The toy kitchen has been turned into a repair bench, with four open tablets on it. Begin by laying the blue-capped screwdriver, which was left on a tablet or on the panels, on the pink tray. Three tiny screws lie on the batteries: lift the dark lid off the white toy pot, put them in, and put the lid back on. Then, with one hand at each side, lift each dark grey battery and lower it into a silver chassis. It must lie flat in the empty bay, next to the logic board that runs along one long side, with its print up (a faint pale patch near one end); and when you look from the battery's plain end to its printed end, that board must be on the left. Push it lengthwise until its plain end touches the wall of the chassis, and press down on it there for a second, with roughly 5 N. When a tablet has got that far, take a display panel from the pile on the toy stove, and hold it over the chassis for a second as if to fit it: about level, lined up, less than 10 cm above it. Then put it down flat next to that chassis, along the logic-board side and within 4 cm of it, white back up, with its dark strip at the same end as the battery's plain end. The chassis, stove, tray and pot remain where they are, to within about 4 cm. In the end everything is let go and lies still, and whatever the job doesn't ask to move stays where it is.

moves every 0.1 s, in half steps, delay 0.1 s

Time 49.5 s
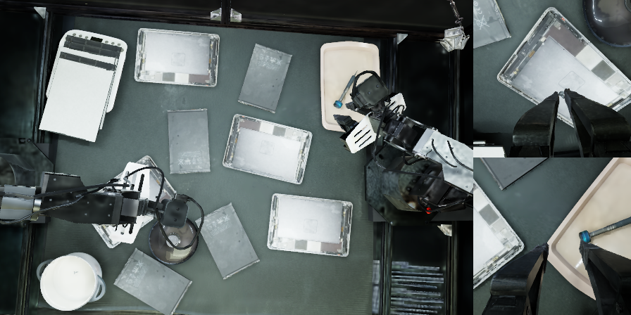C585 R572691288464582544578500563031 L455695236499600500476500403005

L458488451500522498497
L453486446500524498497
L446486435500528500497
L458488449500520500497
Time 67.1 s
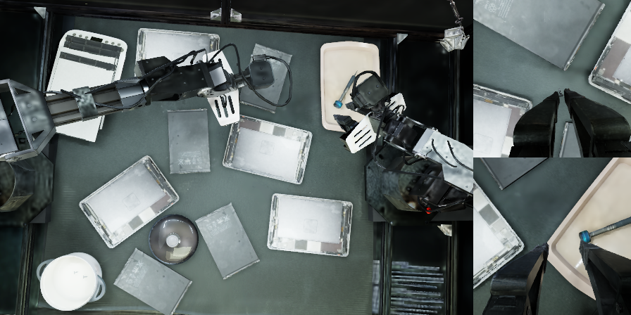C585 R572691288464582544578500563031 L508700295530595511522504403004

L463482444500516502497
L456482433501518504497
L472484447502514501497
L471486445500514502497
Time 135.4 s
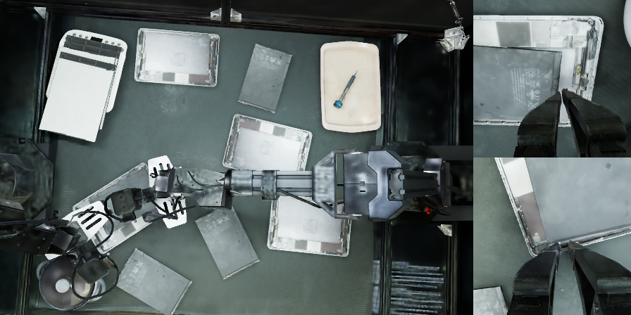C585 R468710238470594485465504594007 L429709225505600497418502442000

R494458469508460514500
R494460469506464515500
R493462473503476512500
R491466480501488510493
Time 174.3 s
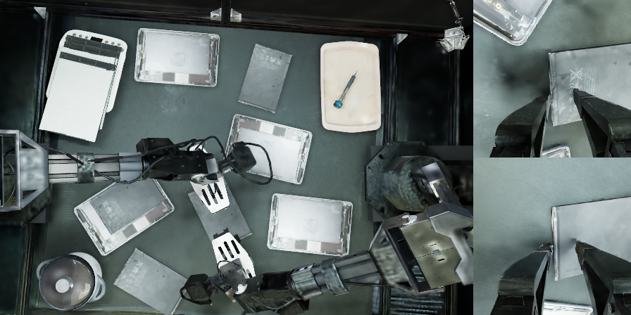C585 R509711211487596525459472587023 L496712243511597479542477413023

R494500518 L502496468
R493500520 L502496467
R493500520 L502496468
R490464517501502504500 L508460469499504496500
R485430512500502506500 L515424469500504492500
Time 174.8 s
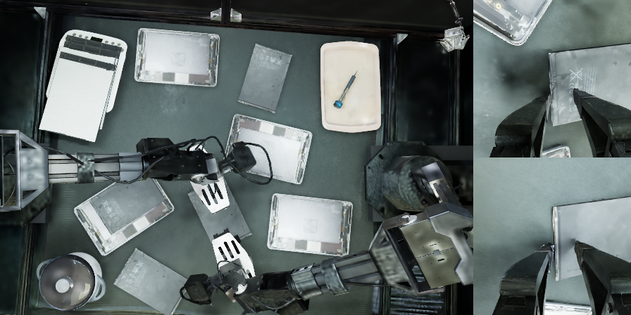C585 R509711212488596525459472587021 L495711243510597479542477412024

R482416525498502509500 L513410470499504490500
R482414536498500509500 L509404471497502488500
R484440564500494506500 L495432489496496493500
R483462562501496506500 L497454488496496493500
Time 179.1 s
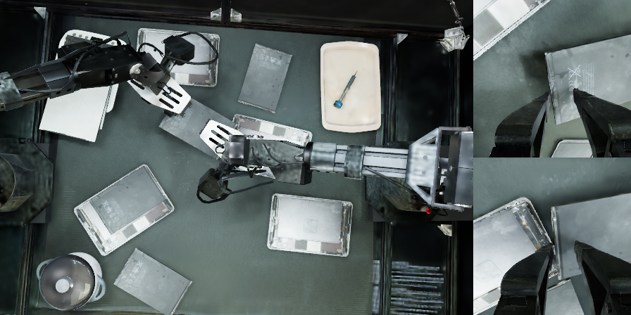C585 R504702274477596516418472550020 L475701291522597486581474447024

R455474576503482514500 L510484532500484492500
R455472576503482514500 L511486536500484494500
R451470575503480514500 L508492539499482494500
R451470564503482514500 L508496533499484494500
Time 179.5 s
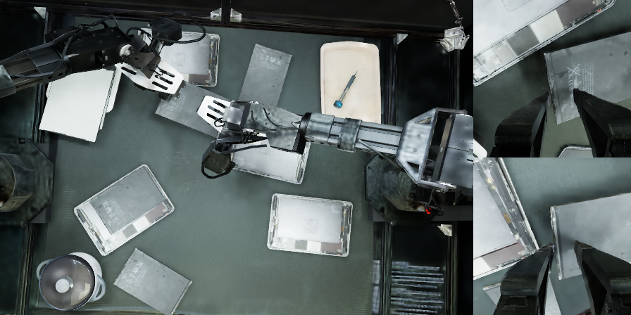C585 R503702290475596513412472539020 L471700302524597490587474458024

R450470562503480514500 L509496535499484494500
R447470565503476512500 L508494539499482494500
R446470555503480512500 L511492534499484494500
R443470552501478512500 L510492539499482496500
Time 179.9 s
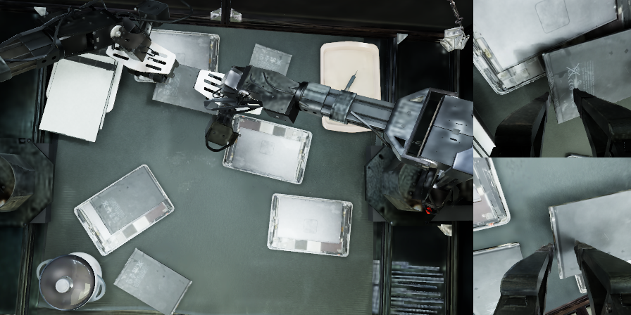C585 R502701302475596511409473530020 L468701309525596492591474467024

R441470550501474512500 L509492543499480496500
R439470534501476512500 L512490538500484494500
R434470533501476512500 L509490543500484494500
R432472534501474512500 L507490550501482496500
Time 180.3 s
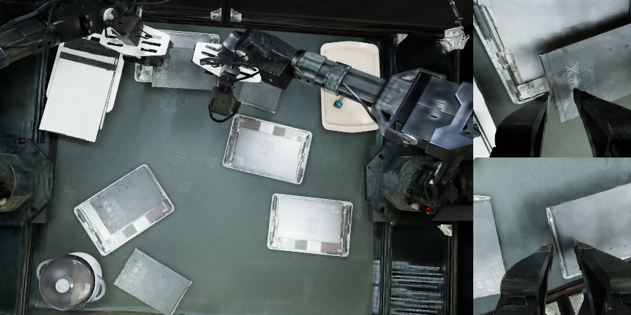C585 R500701316474596508406473519020 L466701317526596494594473478024

R434472523499476513500 L508490547501482496500
R437478512499480511500 L505494542501486496500
R441484503498482509500 L503498536501488498500
R443486494498482509500 L501500537501488498500
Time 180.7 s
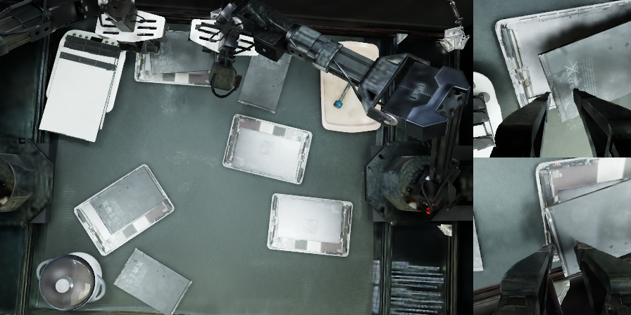C585 R498701328474596506404473511020 L464701325527596496596473488023

R445486487498484509500 L500500533501490498500
R446484475498486509500 L502498524501494498500
R449488464498488509500 L502504514
R454496456498490509500 L502508508
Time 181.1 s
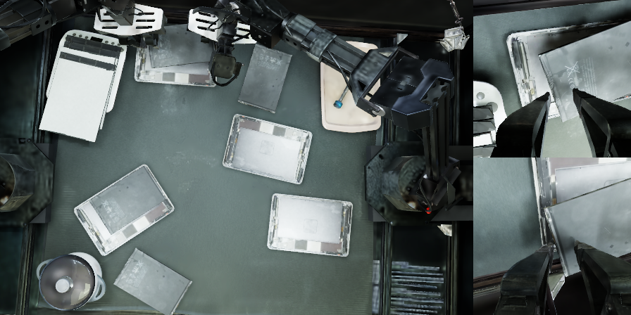C585 R498702332474596505404474508020 L463702327527596497596473491023

R455498454498490507500 L501510506
R452500450498490507500 L499514502500498500500
R454504448496490507500 L498516499
R455504447496490507500 L495516497498498500500
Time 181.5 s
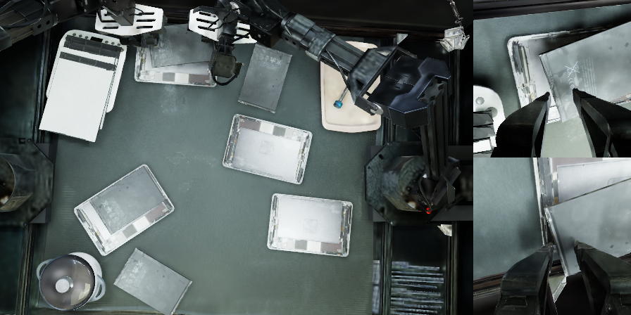C585 R498704332474596505404474508020 L463704328527596498596473492022

R457504447498490507500 L495516497
R458498449497490505500 L498510500
R458496449497490505500 L496508501
R456492449497490505500 L496504501
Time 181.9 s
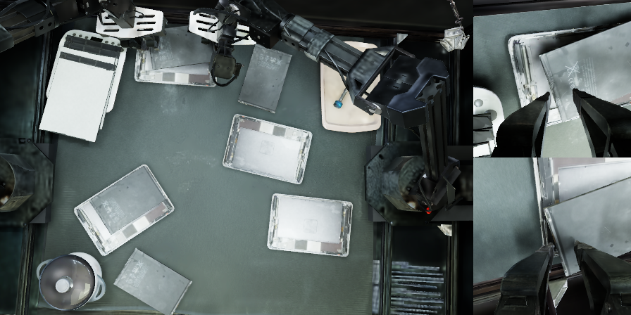C585 R498705332474596504404473508020 L463705327527596497596473493022

R456490449498490507500 L497504503
R456490449498490507500 L496504501
R456488449498490507500 L496504501
R459490453500490506500 L499504502
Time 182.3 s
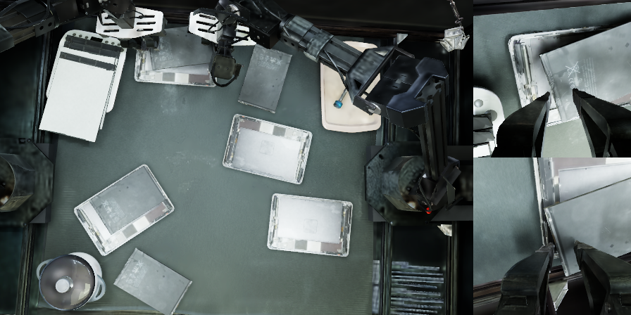C585 R497705331473596503404473508020 L462706327527596497596473493022

R465492460499490504500 L502500501
R468490465499492504500 L506498499
R469488467499494504500 L506496499
R469488467499494504500 L508496500
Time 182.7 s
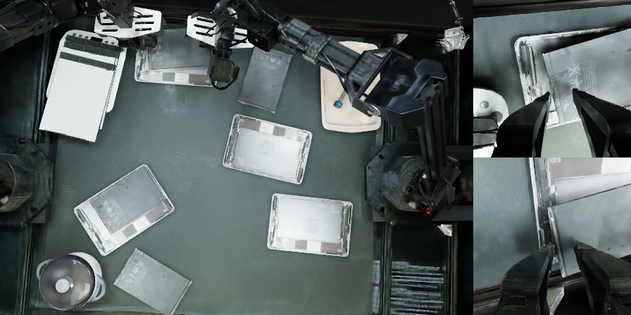C585 R496706330473596503404473507020 L462706328526596497596473493022

R471490468499494504500 L508496498
R471490468499494504500 L508496500
R470488471500494506500 L508496500
R470488471500494506500 L508496500
R472490470499494504500 L508496498
R472488470499494504500 L510496498
R472488470499494504500 L510496498
R472490470501494504500 L510496498
R473488474501494504500 L510496498
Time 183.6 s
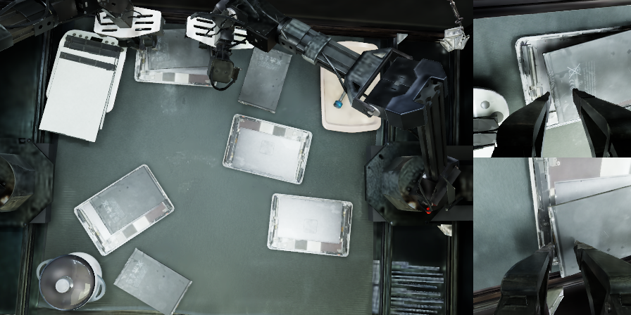C585 R496706329473596502404473507020 L461706328526596497596474493022

R473490474501494504500 L510496498
R473490476501494504500 L510496498
R473488476501494504500 L510496498
R475490475501494504500 L510496498
R476490477501496504500 L510496498
R476490477501496504500 L512496497
R476490477501494504500 L512496497
R476490477501494504500 L512496497
R476490477501496504500 L512496497
R476490477501496504500 L509496496
R476490477501494504500 L512496497
R467472467504494507500 L520492497
R460458459505494511500 L528490497503504495500
R460454457505494513500 L531488498503504495500
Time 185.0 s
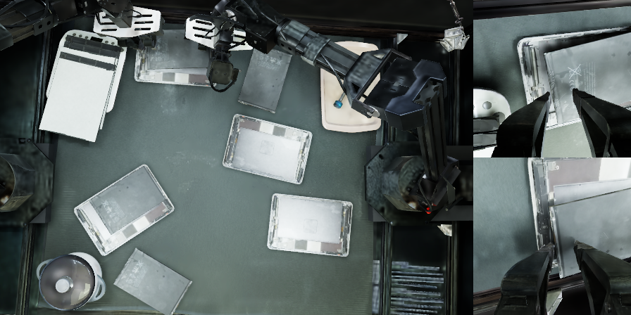C585 R495706328473596502404473506020 L461707328526597497596474493022

R463464462505494511500 L529492499
R467480467504496507500 L524500496501502496500
R467482469502496508500 L524498496
R467488469502494508500 L523498492
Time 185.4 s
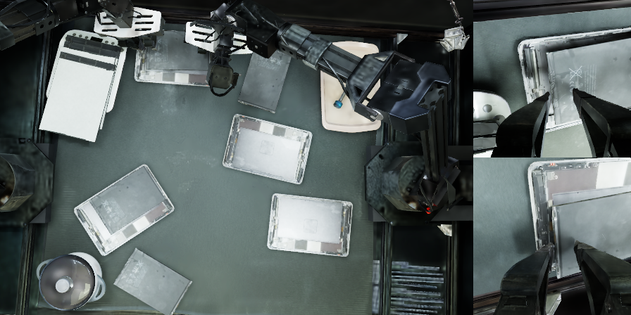C585 R495705326472596503404472506020 L461708328525597497596474493022

R470492473501494506500 L525496492
R472496472501496506500 L523498492
R472498472501494504500 L524500488500502498500
R472502472501494504500 L521500486
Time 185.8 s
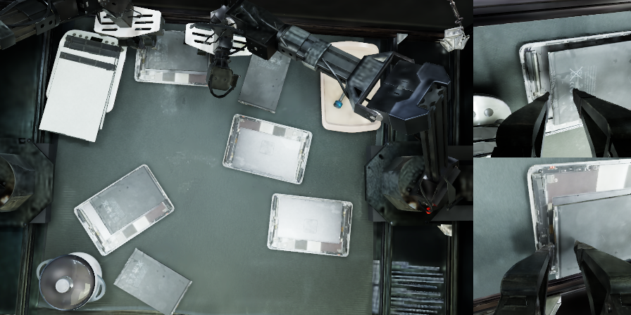C585 R495706326472596503404472506020 L461708329526597498596474493022

R475506474499494504500 L523500486
R475506475 L523496486
R478504477 L523496486
R478500477 L524494488
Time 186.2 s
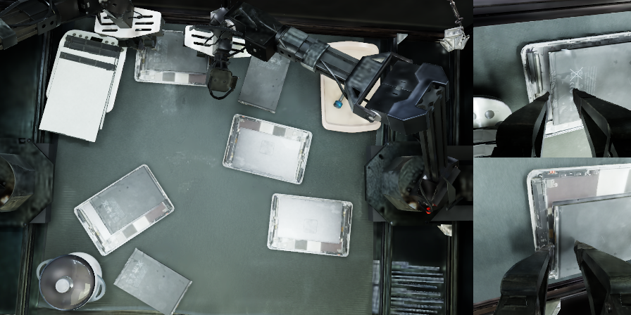C585 R494707325472596503404472506020 L461709329525597497596475492022

R478498479 L524494488
R478498479 L523494486
R478498479 L523494486
R478498479 L523494486
R478498479 L523494486
R478498479 L523494486
R478498479 L523494486
R478498479 L523494486
R478498479 L523494486
R478498479 L523494486
R478498479 L523494486
R478500477 L528496482
R476502477501494504500 L532496479
R478508479 L530500480
R478510479 L528504480
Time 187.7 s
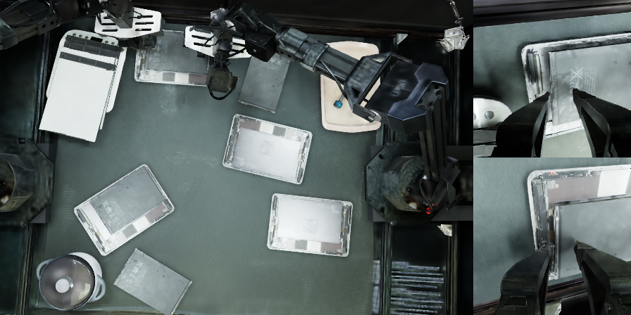C585 R494708325472596503404472505020 L461709329525597498597475493022

R479512481 L528504480
R480514478 L529506478
R480514480 L529506478
R480514480 L529504478499504496500
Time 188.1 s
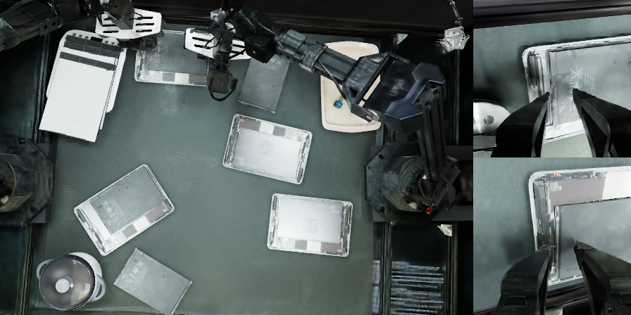C585 R494710325471596503404471505020 L460711329525597498597475494022

R480510480 L529502478499504496500
R480510480 L529502478499504496500
R480512478 L529502478499504496500
R480512478 L529502478499504496500
R480512478 L529502478499504496500
R480512478 L529502478499504496500
R480512478 L529502478499504496500
R480512478 L529502478499504496500
R480512478 L529502478499504496500
R480512478 L529502478499504496500
R480512478 L529502478499504496500
R480512478 L529502478499504496500
R480512478 L529502478499504496500
R480512478 L529502478499504496500
R491502488500498502500 L519500485
R500494498 L508498492500500498500
R494482500501498504500 L498496492
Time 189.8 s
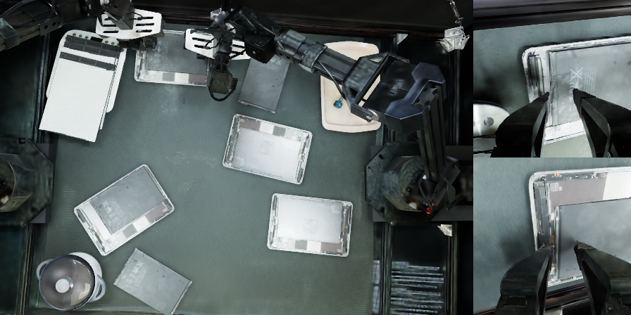C585 R494710325471596503404471504020 L460711329525597498596475493023

R492470502503500505500 L488494495
R490462501504500507500 L488474493499500502505
R488452503504500509500 L488456493500500506500
R491456506504500509500 L485454491502500522490
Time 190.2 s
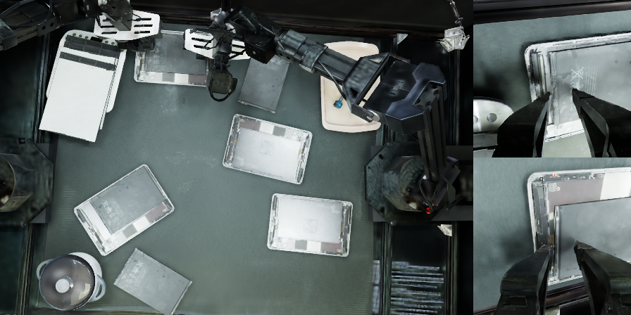C585 R493708325469595503405469504020 L458710328524597496597476494019

R498468507503500505500 L483462490505502534490
R502478508 L487476491507504533485
R504480507 L488486493507504529489
R504480507 L496496501506502517500
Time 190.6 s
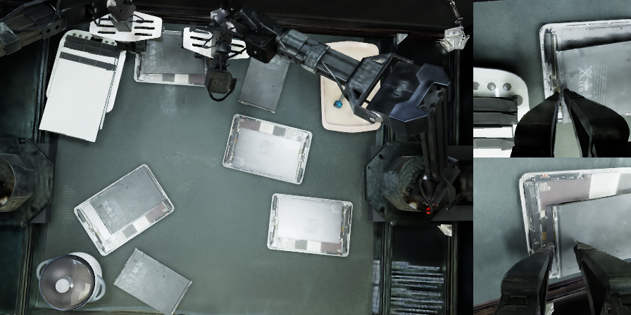C585 R492707324467594503406467503019 L457706325506600498600494493000

R507480511 L493508506504500509500
R511488512 L486512518505496505500
R511496510 L484514519505496503500
R511500510 L484516517
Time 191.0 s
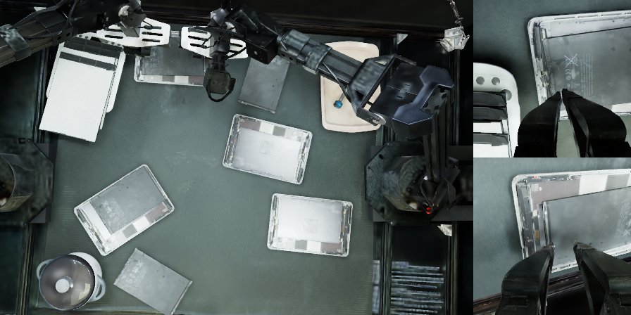C585 R491704324466594504406466502019 L458707324504600500600496491000

R509500510 L483516513
R506502507 L478512512499496504500
R503502503 L478508510499496504500
L478504510
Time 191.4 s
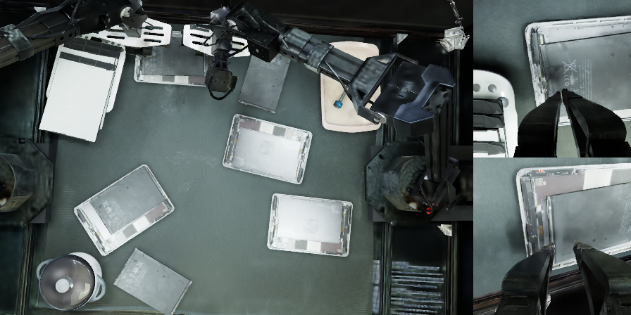C585 R492704325467594505406466503019 L459708325504600501600496491000

L478504510
L478504510
L480504509
L485504506
L492504502
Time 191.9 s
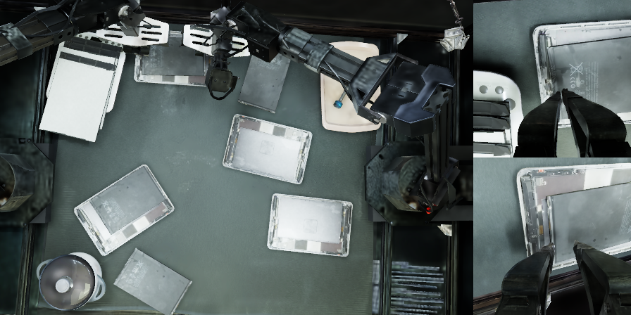C585 R492704325467594505406466503019 L456709326502600501600498492000

L498500500
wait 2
L499492496500492500500
L500484492500484500500
L498486486500472498500
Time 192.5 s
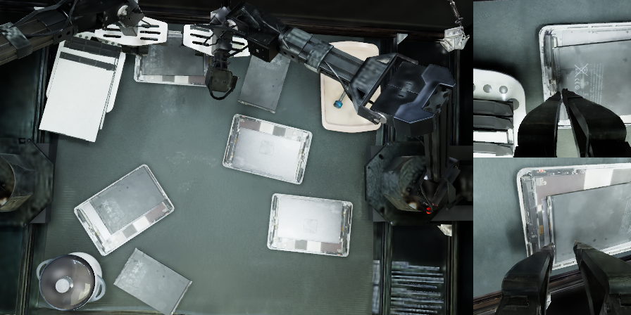C585 R492704325467594505406466503019 L456709325501600500600499497000

L501484481501464498500
L505484478503462497500
L506484476503462497500
L508486473503462497500
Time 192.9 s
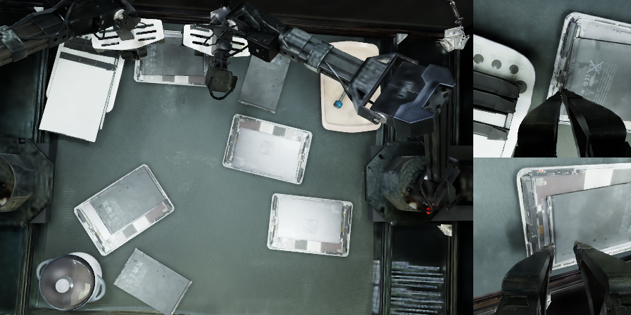C585 R492704325467594505406466503019 L454709322501600499597500523000

L508486473501462498500
L506486476501464496500
L506488476501464496500
L506488474503462497500
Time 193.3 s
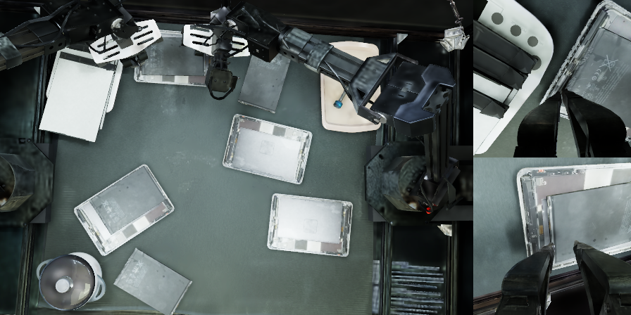C585 R492704325467594505406466503019 L454709318501600499588500548000

L507490471501462498500
L509488479501478498500
L506490482501482498500
L506490482501478498500
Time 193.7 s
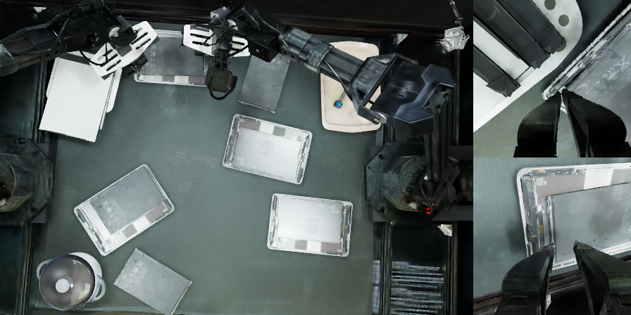C585 R492704325467594505406466503019 L453709315501600500575500566000

L508490482501478498500
L508496483501482498500
L507500486501488498500
L507502488501490498500
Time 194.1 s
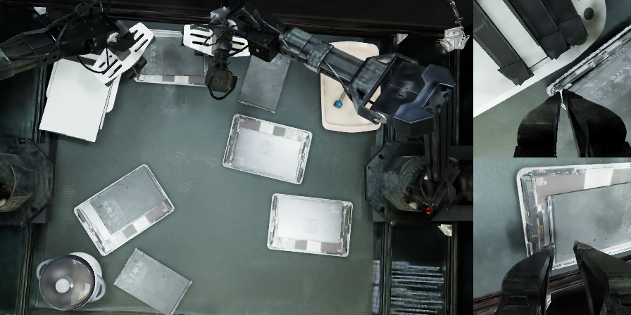C585 R492704325467594505406466503019 L453710313501600500566500575000

L508498492
L509494494
L507494494
L507494494
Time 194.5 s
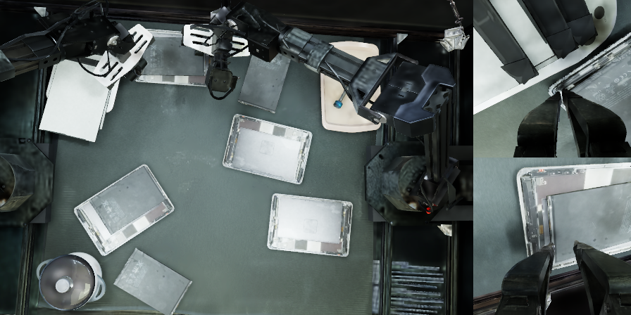C585 R492704325467594505406466503019 L454710313501600500564499576000

L507494494
L507494494
L505494495
L503496497
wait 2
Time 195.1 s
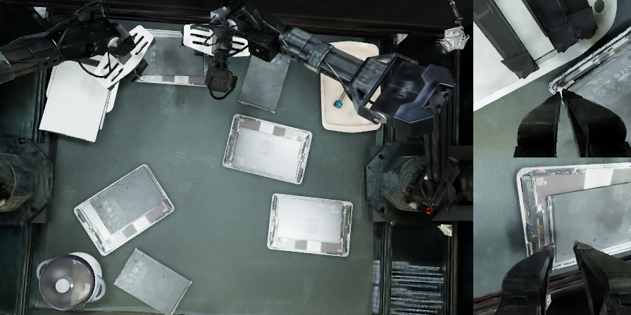C585 R492704325467594505406466503019 L454709312502600500565499576000

hold
L498498500
L496500499
L495504497
L493510498
L496514499
L496514499499500502500
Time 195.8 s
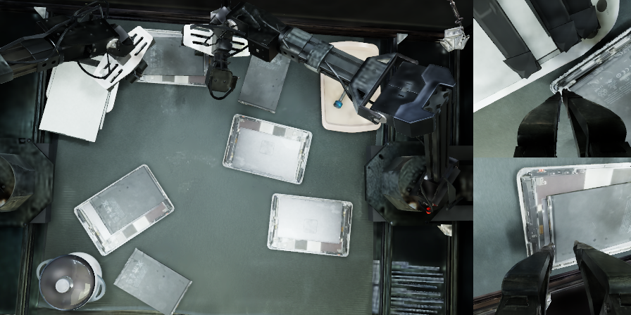C585 R492704325467594505406466503019 L454710312502600501565498576000

L493514498
L493514498
L493512498
L493512498
L493512498
L493512498
L496510499
L496508501
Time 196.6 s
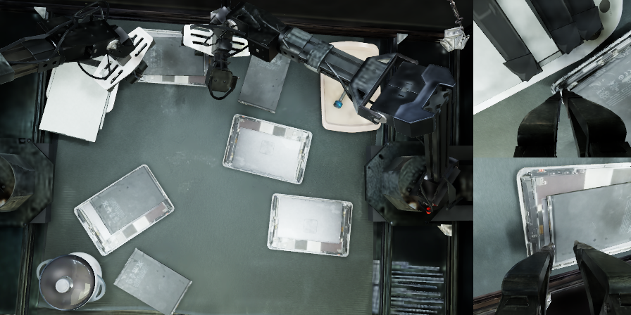C585 R492704325467594505406466503019 L454711311501600500565499576000

L498504500
hold
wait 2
L502502501500500500514
L503500505500500500508
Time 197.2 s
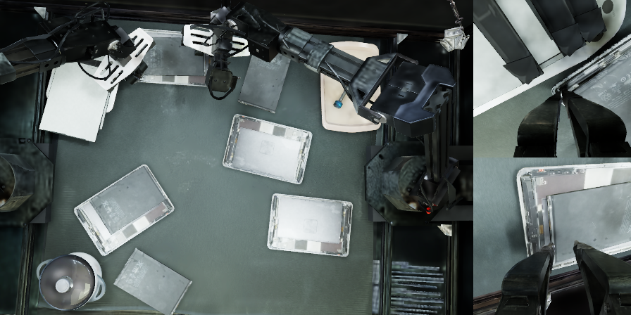C585 R492704325467594505406466503019 L454711311501600500565499576003

L506500507500500500509
L506500507
L508500508500500500508
L508500508500500500506
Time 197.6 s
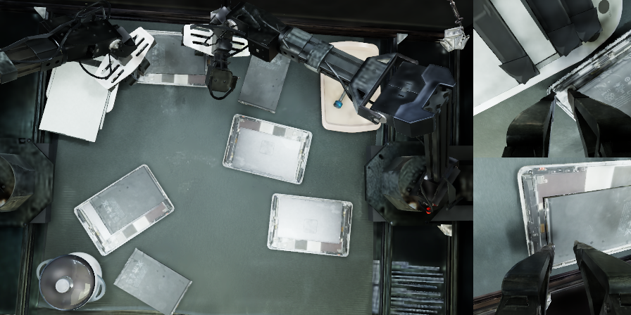C585 R492704325467594505406466503019 L454711312501600500565500576015

L506500509500500500508
L508500508500500500506
L508500506
L503500505
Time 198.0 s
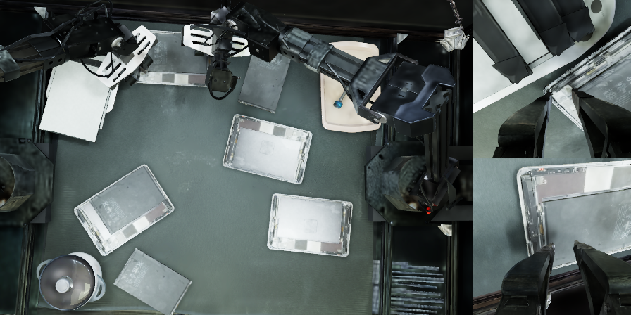C585 R492704325467594505406466503019 L455711313500600500565500576020

L503500505
L505500505
L503500503
hold
